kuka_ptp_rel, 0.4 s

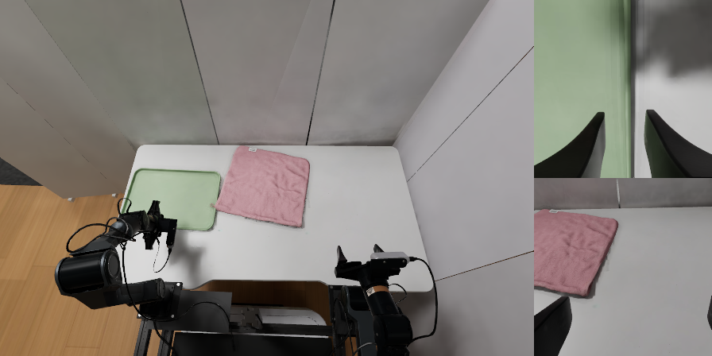R joints 1 -1 -26 3 60 -2, 112 -292 259, 88 8 -47, 7 -100 -3, 100. L joints 13 83 -26 1 21 103, 236 352 66, 28 6 -96, -96 5 -28, 29. Camera -95 -45 1032, 49 1 -87, 2 -100 0

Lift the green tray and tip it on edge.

L: PTP_REL {A1 0.14, A2 5.83, A3 1.75, A4 -1.39, A5 -7.56, A6 0.63}
L: GRIP(27.7)
